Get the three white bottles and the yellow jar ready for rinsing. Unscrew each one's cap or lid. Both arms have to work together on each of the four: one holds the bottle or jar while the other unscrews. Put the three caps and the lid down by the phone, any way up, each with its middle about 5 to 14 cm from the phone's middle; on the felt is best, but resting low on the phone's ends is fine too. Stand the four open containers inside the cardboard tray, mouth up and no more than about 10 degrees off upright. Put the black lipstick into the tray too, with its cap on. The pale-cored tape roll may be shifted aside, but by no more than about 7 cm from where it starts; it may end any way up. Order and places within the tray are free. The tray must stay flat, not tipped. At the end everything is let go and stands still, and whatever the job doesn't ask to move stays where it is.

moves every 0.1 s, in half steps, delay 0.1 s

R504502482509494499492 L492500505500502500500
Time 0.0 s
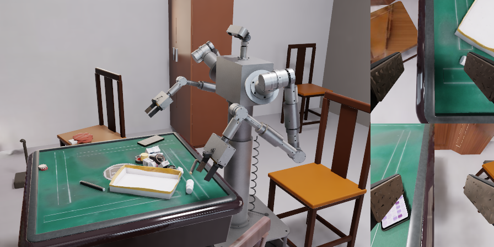C520 R441678791428564473465499594075e577655840 L517677587448584482467500594078e624669618

R504500465517488500492 L487498506499504497500
R508500437528476499500 L479498512499508497500
R513502417537468498500 L472498513499510497500
R513500398544460497500 L460498522499514497500
R516500385547452494500 L449496529499518497500
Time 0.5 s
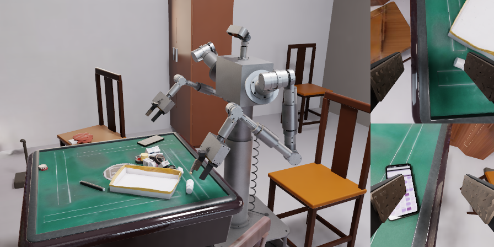C520 R447680770439575476438474574071e557664832 L508677593449585488477500597078e615671614

R516498378545450493500 L442496532498520495500
R514498378544448495500 L438496535498520495500
R514496378541444493500 L435494538499522497500
R514496378539444491500 L433494538499522497500
R516498378536442488500 L433494538499522497500
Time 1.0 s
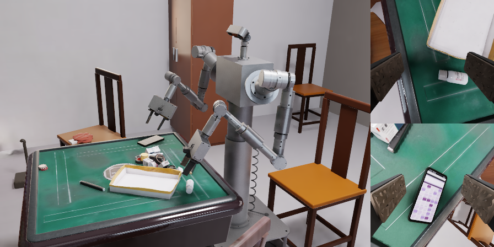C520 R454682737460590482409462517071e520672811 L492678605451587498497501600078e597671608

R516498378533440486500 L435496538499522497500
R516498378528440487500 L436496536501522498500
R516498378526438486500 L436494536501522498500
R516498378524438485500 L436494536500522500500
R516498378521438484500 L433496538500522500500
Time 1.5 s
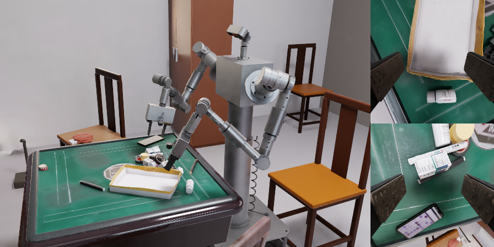C520 R460684708481598490412478459071e498663785 L477678616454588508517500599078e581670605

R518498379517436483500 L439496533500518500500
R518498379514436484500 L445494529500518500500
R513498392510444484500 L456494522500514500500
R511496404505452485500 L465494515499510502500
R507496428503466491500 L475496510497508501500
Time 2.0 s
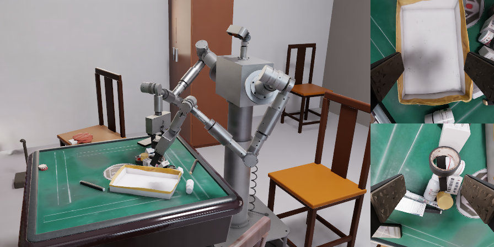C520 R466686677503600498451499413071e488645762 L463678625456588516533499595078e568666604

R503494450502476494500e516462450 L481498506498506499500
R496494475499488497500e518484473 L489498500
R498496493e496496499 L498496495
R491498501 L500496494
R491498501 L500498494
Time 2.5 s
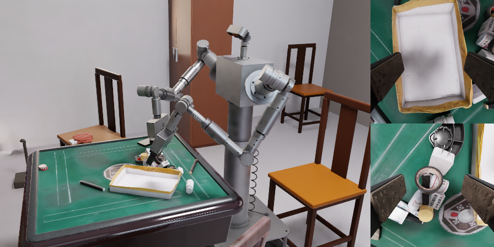C520 R468686672506600498459501409071e489639755 L461678626457588517535499594078e566665604

R492496499 L498498493
R492496499 L498498493
R494498500
hold
hold
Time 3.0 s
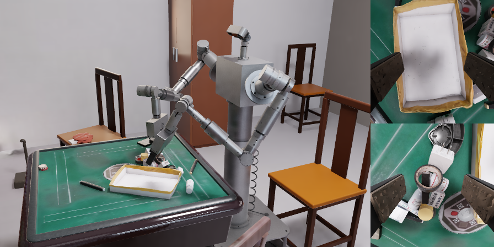C520 R467685672505600498458501409071e490640755 L461677625456588517535499594078e565665604

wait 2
R502518505500512500500
R506538513500524500500
R507552511500518500500
R505558508502510501500
R502550505
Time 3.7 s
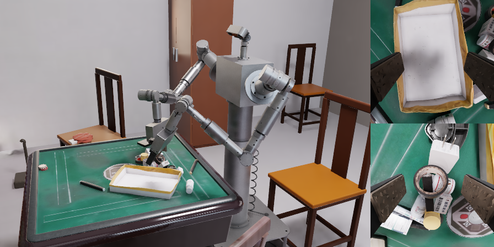C520 R468695673505600497446500416071e492644758 L461677625456588517535499594078e565665604

R501542503
R500522500
R500506500
hold
hold
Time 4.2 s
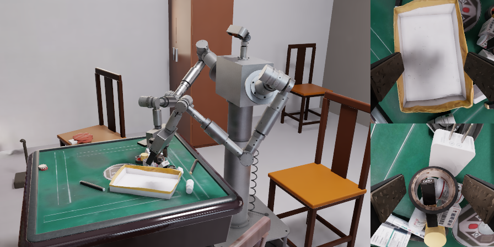C520 R468700674505600498445501416071e493646759 L461677625456588517535499594078e565665604

R500500500500500500480
R502500501498500499480
R500500500500500500494
R499500502500500500494
R507484505500500500494
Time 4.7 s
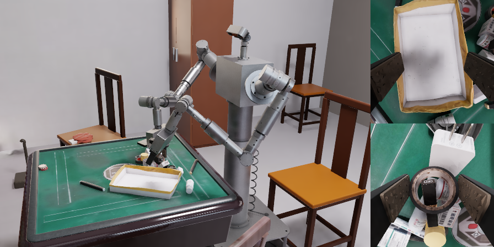C520 R468700674505600498446501416058e494646759 L461677625456588517535499594078e565665604

R516470508500500500504
R518458509497506501500
R518452509495512502500
R514470509487534506500
R512490509478556509500
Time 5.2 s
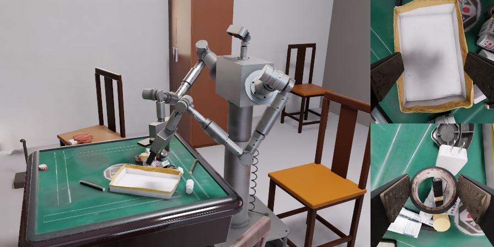C520 R472690676501600492434495425058e499651763 L461677625456588517535499594078e565665604

R515504512465576509500
R517508512455588507500
R518510515449588499500
R518510515443588494500e615560599
R516512514441582487500e606546608
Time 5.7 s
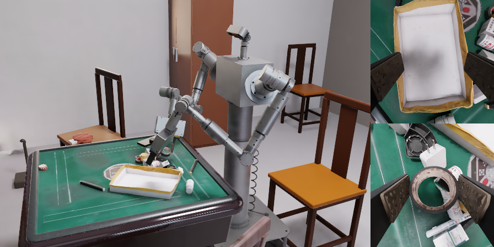C520 R476691677475586455403479513057e527667783 L461677625456588517535499594078e565665604

R515514516440572483500
R514526516453554483500
R512540513465538485500e558506570
R506554506482520491500e505510557
R501568504
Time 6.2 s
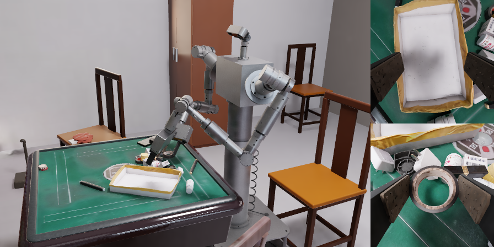C520 R477700680463571440415500553057e545672801 L461677625456588517535499594078e565665604

R499548502
R501528503
R499520502e481504517
R500516500e475506516
R499508502
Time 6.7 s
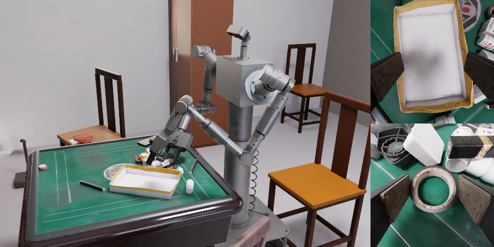C520 R477708680463572441415500553057e543673806 L461677625456588517535499594078e565665604

hold
hold
hold
R500500500500500500514 L500500500500500500460
R500500500500500500509 L500502500500500500460
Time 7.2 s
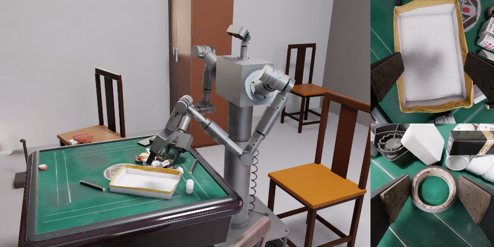C520 R478708680463572441415500553066e542673807 L461677625456588517535499594059e565665604

L500500500500500500476
L500500500500500500492
hold
hold
hold
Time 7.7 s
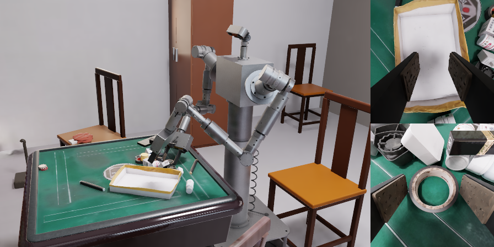C520 R478707680463572441415500553067e541673805 L461677625456588517535499594036e565665604

hold
R500482500
R500464500
R497434503502498501500
R494412504
R473428528512484502500e428504487 L500502517
R452450551523470502500e389502496 L498504535500502500500
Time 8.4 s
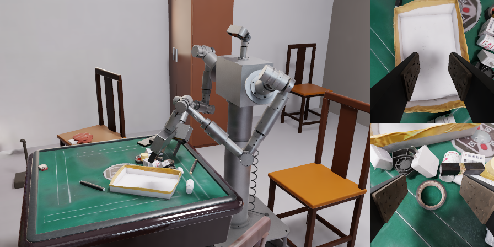C520 R477692682467574441412498547067e533672803 L461677625456588516534500594036e565665605

R427462574530456500500 L493510566501504498500
R415472588533446497500 L493514591499506497500
R407470592532444494500 L492516612499508497500
R407470592530442494500 L490516622499508497500
R416470585524444494500 L489516626499508497500
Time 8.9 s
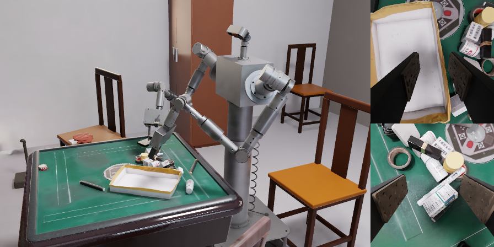C520 R455685706496590457400494496067e498667803 L459681650459590518539500592036e561665615

R423472579518450492500 L489516626499508497500
R444480556513464494500 L490514616499508497500
R462486535508478496500 L492512604501508498500
R483494517503490499500 L494508575e475486510
R496498505 L495506549500504500500e477486494
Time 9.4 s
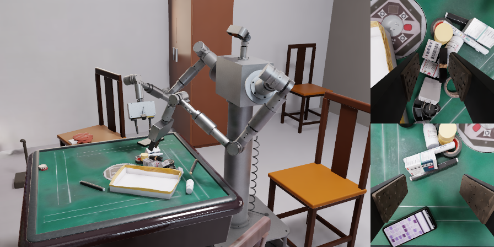C520 R441680720511594468406500466067e478658805 L457685680463590521546498589036e555663626

R500500500 L497502520
hold
hold
hold
L498518499
L497536497
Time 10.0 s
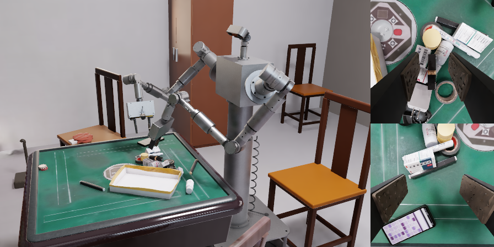C520 R442680720511594468406500466067e477657806 L456688682462590521546499589036e554663625

L499556497
L499570497e517508476
L499556496e509504476
L499538496
L500518500
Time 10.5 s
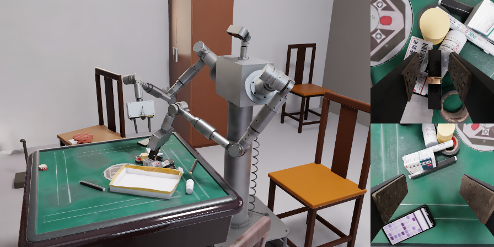C520 R442680720511594468406500466067e477657806 L456700682462590521546499589036e557664623

L501504498
hold
hold
R500500500500500500486 L501500503498502499475
R500500500500500500486 L501500503498502499475
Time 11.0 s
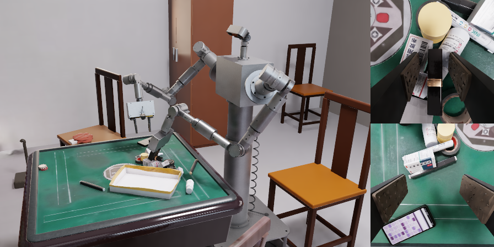C520 R442680720511594468406500466057e477657806 L456701682463591520546499589018e557664622

L500500500500500500493
L500500500500500500494
L500484500500500500494
L500466500500500500494
L502448494500500500504
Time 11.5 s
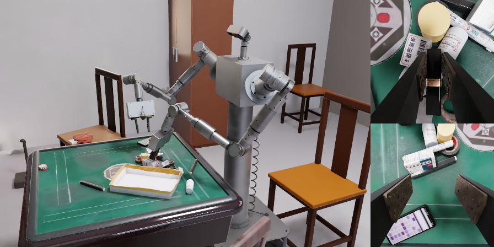C520 R442680720511594468406500466054e477657806 L456698682463591520547499588017e557664621

L504434489e472484484
L511452457500494500500e492494469
L519474428500490500500
L530492405500488500500
L534502389498486499500
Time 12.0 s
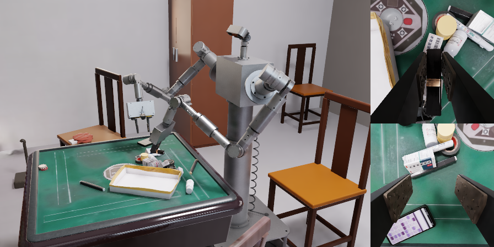C520 R442680720511594468406500466054e477657805 L460687668461590519541499591017e558663615

R502502488504500501500 L537506379498486499500
R502506475508500503500 L539504380500486500500
R504508453513500505500 L537510392500486500500
R507512434519500507500 L532514405500488500500
R511514415524498509500 L520540437501492498500
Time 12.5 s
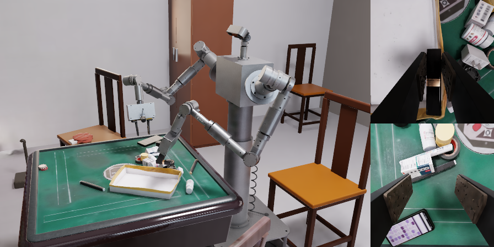C520 R443683708508598480406501466054e475652792 L470690636459590513529499596017e574667603

R512514402526498509500 L513564464
R512510409524498511500 L507570486
R509510422520498509500 L504570495
R505506444515500505500 L503548499
R505502463509500503500e517476447 L502528501e514506514
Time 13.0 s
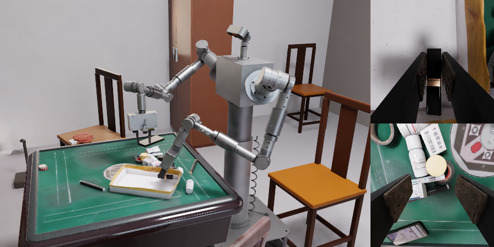C520 R446687689502600498406501466054e473642773 L471705633460591512527499596017e582669601

R502500482e519494471 L500520500e510504512
R502500494 L501518503
L500510500
hold
hold
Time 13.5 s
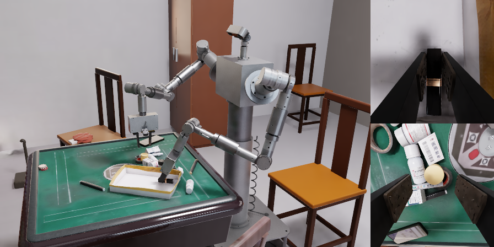C520 R446687687501600500406501466054e476640767 L471708633460591512528499596017e584669602

hold
R500516500 L502500501500500500514
R499530502 L500500500500500500513
R497546503 L500482500
R497560501 L500462500
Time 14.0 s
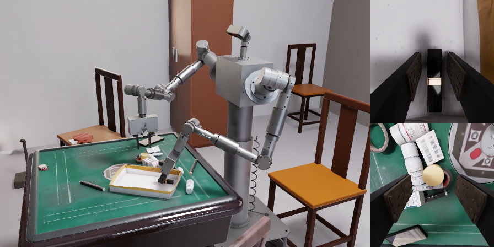C520 R445692687501600500406500466054e477642768 L471707633460591512528499596030e583669602

R499550502e523520500 L499432502
R501534503e522516497 L499410502
R502516501 L497424501
L496448499
L497474501
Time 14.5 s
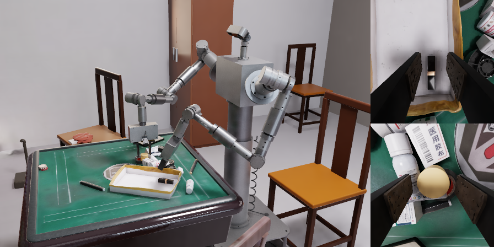C520 R445700688501600500406501466054e480645768 L471689634460591513528499596030e576668602

L500494500
L500500500
hold
R500500500500500500478 L500500500500500500527
R502500501500500500478 L500500500500500500527
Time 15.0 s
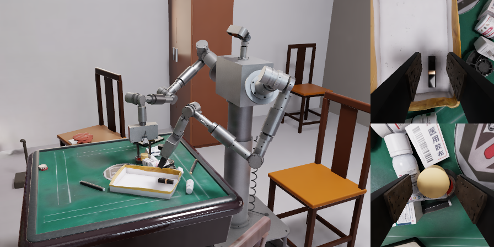C520 R445700688501600500406501466039e480645768 L471688634460591513528499596048e575667601

R502500501500500500492 L500500500500500500509
R500500500500500500493
R500484500500500500493 L500498506501502504500
R500466500 L502494513500504506500
R503448497498514499490 L503492520503508510500
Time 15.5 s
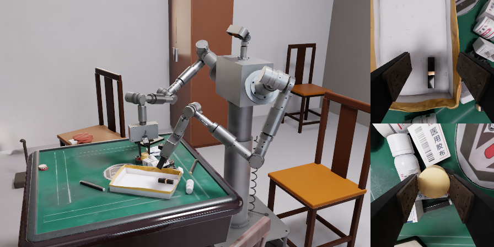C520 R445697688501600501406501465039e481645768 L471688635458590513529500596057e578668601

R506434496496528501490e511494483 L503492527503510514500
R515446493492556499490e530508483 L504490536505512521500
R526464488489580496490 L506486543506516524500
R532474488488592493490 L510486548507518528500
R532478488486600491490 L508484554507520534500
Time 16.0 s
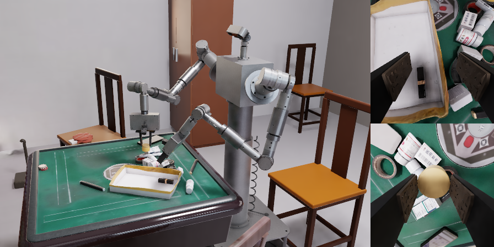C520 R451683685500600490407504536039e489647764 L471683647440575526544504590057e593669603

R533480486486602486490 L510484555506520536500
R534480487486602484490 L511484557506518536500
R534480487487600483490 L512484555506516536500
R534480487486600480490 L510484555504516536500
R534478487485600477490 L510486550504514531500
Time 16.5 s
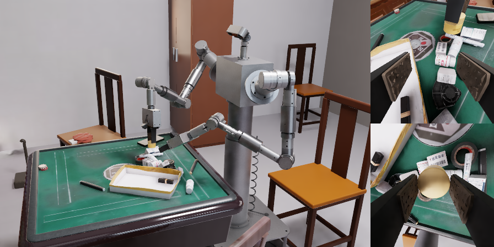C520 R459677681500597477483522596039e503651760 L473676663423548542555517582057e612669604

R534478487484600473490e548512496 L509488546502510529500
R530482487486590474490e532510501 L506490536502508524500
R515492495494542487490e509506505 L505496517500504511500e516496504
R515490495494540487490 L503496514500504511500
R513490494493550485490 L502494518500504513500
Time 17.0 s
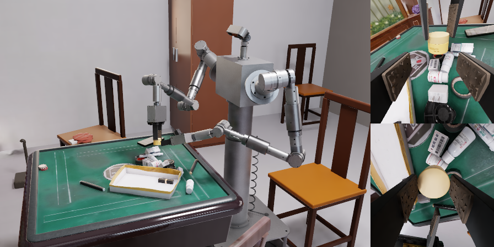C520 R464673679500595469545528585038e512653759 L474673669418534546556526579057e620667605

R515492495494536487490e504508508 L502496518501502509500
R507496498498518493490e487508512 L501498509
hold
hold
hold
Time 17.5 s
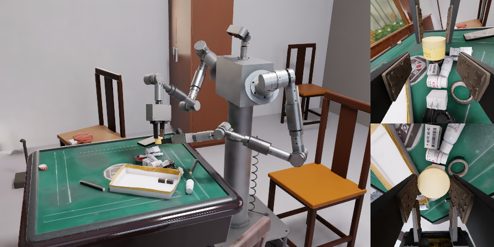C520 R466672678500594466559527576038e513654760 L474674672418532547556528578057e620668607

L489508507499500497500
L476514513
L463516521501498498500
L454516526501498496500
L461510524
L470504519
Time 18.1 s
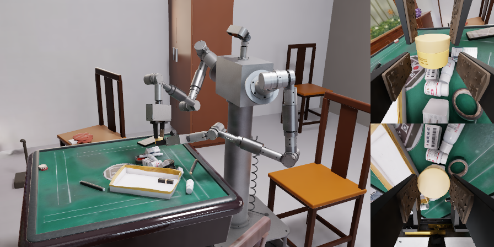C520 R466672678500594466559527576038e513654760 L466678677418534547556526579057e614670611

L486500510
L497498503
hold
hold
L499500497500500500472
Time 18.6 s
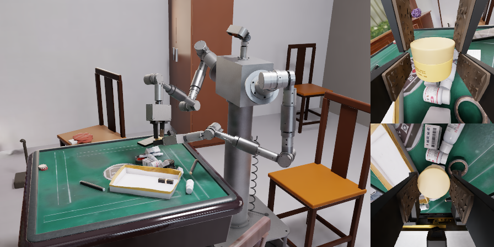C520 R466672678500594466559527576038e513654760 L464678678418534547556526579057e610671612

L499498497500500500472
Re481506512 L498498499500500500490
Re481506512 L500500500500500500490
R499500502500454517490 L501500498500500500490
R502500501499408533490
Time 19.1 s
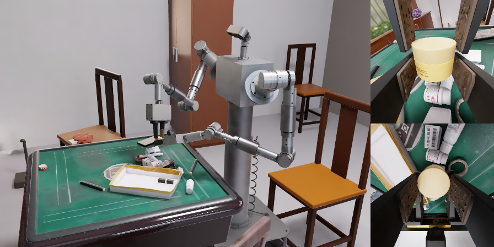C520 R466672678500594466545530584038e508654763 L464678678418534546556527579040e610671612

R499500504500398536490
R499502504502400537490e424502545
R498502506501400539490e426500546
R497502508502400537490
R498502506502400537490
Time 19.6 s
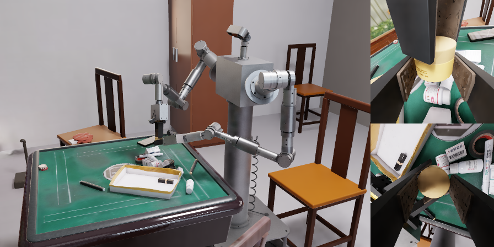C520 R466672678499594465435526571039e492654772 L464678678418534547556526579040e610671612

R499504504500400536490
R498504506502400535490
R497504508502400537490
R499500508501446520490e480494514
R498498510502494501490e504502499
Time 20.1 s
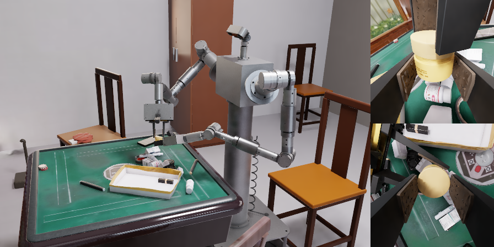C520 R466671678500594465400503506039e481652778 L464678677418534546555526579040e610671612

R503494510
R502490511
R502488513
R502486511
R501494509
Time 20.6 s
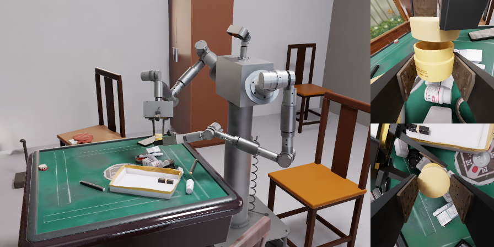C520 R466667680500594465400503507039e482651777 L464678677418534546555526579040e610671612

R500504506e504502499
R502506505e504504499
R505506504
R502506505
R501506504
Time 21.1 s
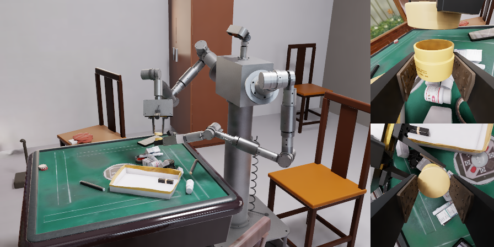C520 R466667680500594465400503507039e482651776 L464678677418534546555526579040e610671612

R501504503
hold
hold
hold
R497488514
R494474528
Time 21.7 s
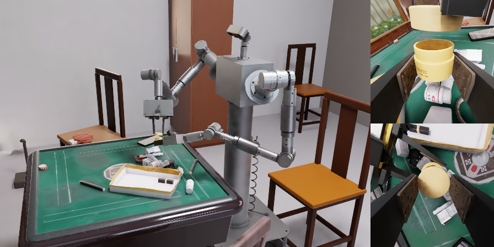C520 R466666682501594465400503507039e481652778 L464678677418534546555526579040e610671612

R494478551503506499490 L488502487503496499490
R495488573506512496490 L475504474504494499490
R500518596513526492490 L454508450507490498490
R506544613517538489490e534542546 L438508429510486495490
R510554620519540490490e544548556 L427508414514482497490
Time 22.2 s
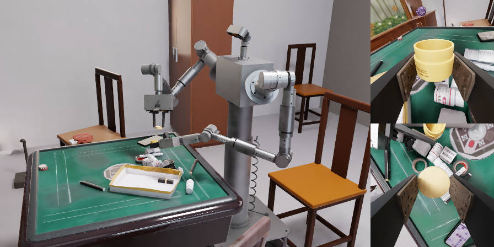C520 R465667703500596473404507526039e483656786 L455680667416533542550520584040e605671611

R510556620520540490490 L417510406514480497490
R510558619520540492490 L416512404514480497490
R510558620519542494490 L415508406516482497490
R510558619519542494490 L419514411514482497490
R510560619518542496490 L424518415513482498490
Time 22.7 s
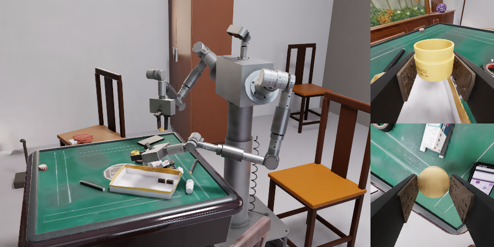C520 R468682735500600492422505562039e495666803 L433685641410532530534507594040e592671607

R510572595513532498490 L448544443509488499490
R508584573511524498490 L469568468504494499490
R505584540507514498490 L488576485
R502582511 L498574495
R503558503 L500552500
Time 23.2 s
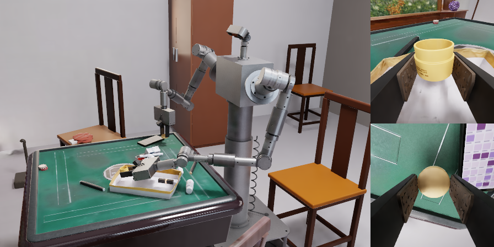C520 R470704751501600500436501577039e507671819 L425703633409531526528501596040e585670605

R503534503 L500532500
R500524500 L500520500
R500520500 L500518500
R500510500 L500510500
hold
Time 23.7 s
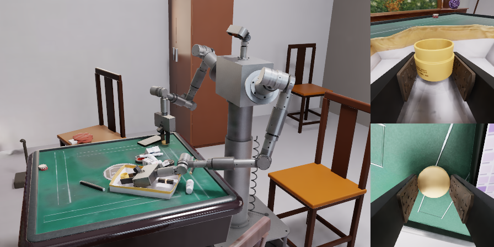C520 R470709751500600500436501577039e511672821 L425708633409531526528501596040e585670604

hold
hold
R500500500500500500515 L500500500500500500514
R500500500500500500515 L500500500500500500514
R500500500500500500505 L500500500500500500505
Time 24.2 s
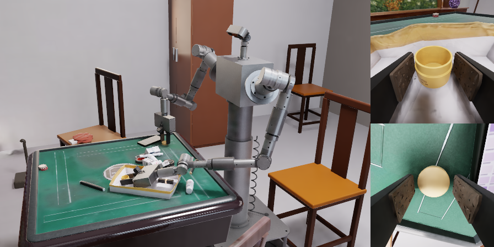C520 R470709751500600500436501577053e510672821 L425707633409531526528501596053e585670604

hold
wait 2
R500482500 L512490496
R500466500 L524482492
R499434497499502502500 L543466486499500496500
R498408495498504499500 L559452483498500489500
